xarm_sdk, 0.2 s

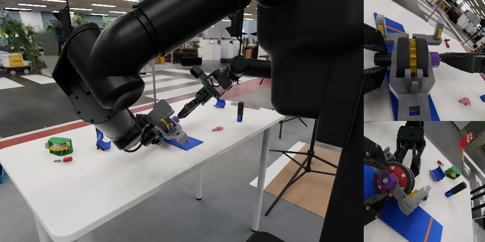R 428 -21 85, 24 82 -52, 68 -53 -51, 43. L 453 79 28, 48 -76 -44, -78 -15 -60, 24. Camera -232 644 403, 65 -68 -34, -72 -70 0
right.set_servo_cartesian([428.0, -21.0, 84.5, -135.4, -43.0, 18.3])
right.set_gripper_position(389)
left.set_servo_cartesian([453.2, 79.1, 27.5, -126.1, -41.9, -121.5])
left.set_gripper_position(214)

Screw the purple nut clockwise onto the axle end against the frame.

right.set_servo_cartesian([430.6, -15.1, 81.5, -135.6, -43.1, 18.6])
right.set_gripper_position(394)
left.set_servo_cartesian([453.2, 79.0, 27.6, -126.1, -41.9, -121.5])
left.set_gripper_position(0)
